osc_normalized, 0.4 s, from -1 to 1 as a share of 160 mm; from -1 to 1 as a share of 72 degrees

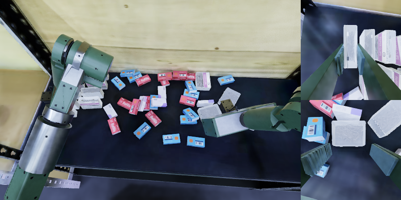R 443 -183 34, 34 11 -93, 30 -95 0, 77. L 443 289 57, -3 41 -91, 99 12 3, 20. Camera 233 -5 547, 47 6 -88, 6 -100 -3

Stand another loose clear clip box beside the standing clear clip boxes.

[0.086, 0.022, -0.069, 0.002, 0.002, 0.000, -0.66, 0.002, -0.002, -0.052, -0.001, 0.007, 0.003, 1.00]
